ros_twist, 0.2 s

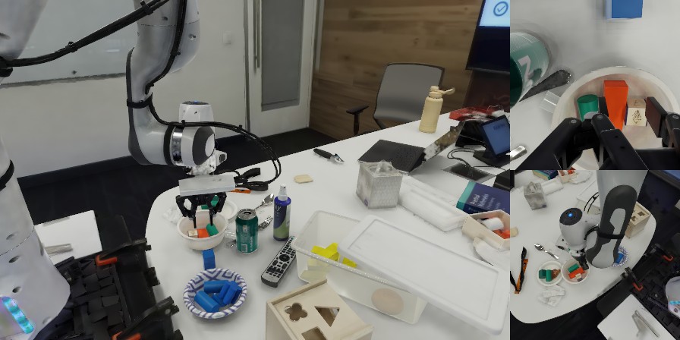R 400 206 94, -2 -1 -100, -96 27 2, 42. Camera 142 -521 628, 46 77 -44, 86 -51 -1

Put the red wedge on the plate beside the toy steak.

twist: {linear: {x: -0.001, y: -0.002, z: -0.090}, angular: {x: 0.00, y: 0.00, z: 0.00}}
gripper: {position: 0.043}
